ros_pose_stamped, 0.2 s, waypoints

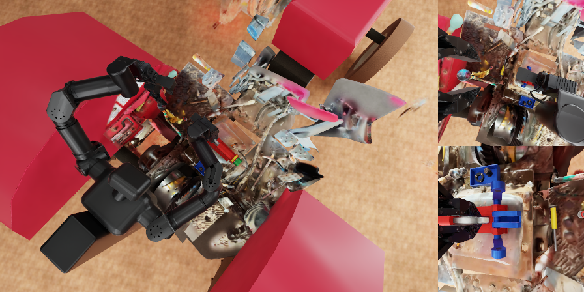R 498 -100 189, 0 -17 -98, 100 -5 1, 12. L 467 173 488, 4 -25 -97, -96 -28 3, 52. Camera 324 -289 1586, 12 10 -99, 66 -76 0
right_pose: {position: {x: 0.4980, y: -0.1005, z: 0.1894}, orientation: {x: 0.722, y: 0.687, z: -0.060, w: 0.063}}
right_gripper: {position: 0.0121}
left_pose: {position: {x: 0.4672, y: 0.1733, z: 0.4883}, orientation: {x: 0.794, y: -0.595, z: 0.091, w: 0.089}}
left_gripper: {position: 0.0524}

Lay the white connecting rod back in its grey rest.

right_pose: {position: {x: 0.4980, y: -0.1005, z: 0.1834}, orientation: {x: 0.722, y: 0.686, z: -0.061, w: 0.062}}
right_gripper: {position: 0.0000}
left_pose: {position: {x: 0.4670, y: 0.1724, z: 0.4883}, orientation: {x: 0.794, y: -0.595, z: 0.092, w: 0.090}}
left_gripper: {position: 0.0527}
